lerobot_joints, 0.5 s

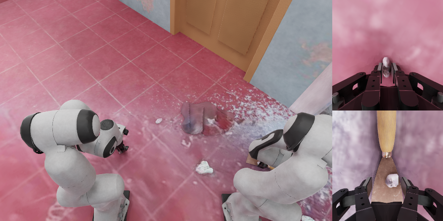R joints -40 5 5 -171 -8 175 44, 248 -503 28, -3 1 -100, -89 45 3, 52. L joints 9 7 -3 -171 21 178 -43, 296 341 23, 0 0 -100, -29 -96 0, 16. Camera -146 27 1191, 53 3 -85, 3 -100 -1
{"right_j1.pos": -40.2, "right_j2.pos": 5.4, "right_j3.pos": 4.6, "right_j4.pos": -171.2, "right_j5.pos": -7.9, "right_j6.pos": 174.8, "right_j7.pos": 44.2, "right_grip.pos": 61, "left_j1.pos": 9.2, "left_j2.pos": 7.0, "left_j3.pos": -3.3, "left_j4.pos": -171.5, "left_j5.pos": 20.9, "left_j6.pos": 178.2, "left_j7.pos": -42.6, "left_grip.pos": 19}

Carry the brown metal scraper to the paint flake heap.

{"right_j1.pos": -47.2, "right_j2.pos": -0.4, "right_j3.pos": 4.4, "right_j4.pos": -171.5, "right_j5.pos": -3.9, "right_j6.pos": 170.2, "right_j7.pos": 32.5, "right_grip.pos": 61, "left_j1.pos": 16.9, "left_j2.pos": -3.8, "left_j3.pos": -18.9, "left_j4.pos": -173.8, "left_j5.pos": -6.6, "left_j6.pos": 169.4, "left_j7.pos": -23.2, "left_grip.pos": 0}
